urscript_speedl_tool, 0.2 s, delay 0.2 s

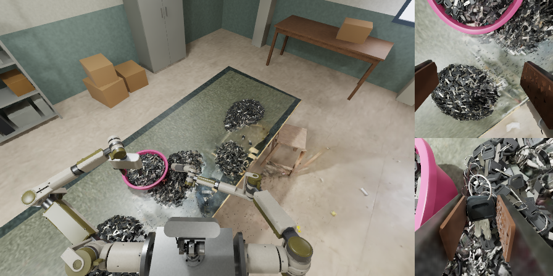R -199 1233 730, -44 72 53, 89 43 17, 29. L -401 952 516, -2 100 1, 100 2 -2, 84. Camera 1324, 2 78 63, 100 -2 0

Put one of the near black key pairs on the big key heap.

speedl(in_tool([-0.004, 0.004, 0.006, 0.00, 0.00, 0.00]), a=5) # right
rq_move(219) # right
speedl(in_tool([0.000, 0.000, 0.000, 0.00, 0.00, 0.00]), a=5) # left
rq_move(0) # left
